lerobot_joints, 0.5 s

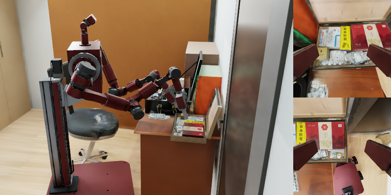R joints 150 -112 -81 -64 -31 105 19, 608 -177 177, 31 -12 -94, -35 -94 1, 91. L joints -112 -118 127 -87 21 82 -15, 629 48 146, 60 -23 -76, -37 -93 -1, 92. Camera 129 -1766 887, 13 93 -34, 99 -14 0
{"right_j1.pos": 150.4, "right_j2.pos": -112.5, "right_j3.pos": -81.1, "right_j4.pos": -64.4, "right_j5.pos": -30.9, "right_j6.pos": 105.5, "right_j7.pos": 19.1, "right_grip.pos": 99, "left_j1.pos": -111.7, "left_j2.pos": -118.3, "left_j3.pos": 126.7, "left_j4.pos": -86.6, "left_j5.pos": 21.2, "left_j6.pos": 82.4, "left_j7.pos": -15.5, "left_grip.pos": 100}

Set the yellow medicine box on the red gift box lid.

{"right_j1.pos": 150.1, "right_j2.pos": -112.2, "right_j3.pos": -81.1, "right_j4.pos": -64.4, "right_j5.pos": -30.5, "right_j6.pos": 105.0, "right_j7.pos": 18.7, "right_grip.pos": 56, "left_j1.pos": -111.4, "left_j2.pos": -118.4, "left_j3.pos": 126.7, "left_j4.pos": -86.4, "left_j5.pos": 21.3, "left_j6.pos": 81.9, "left_j7.pos": -15.5, "left_grip.pos": 64}
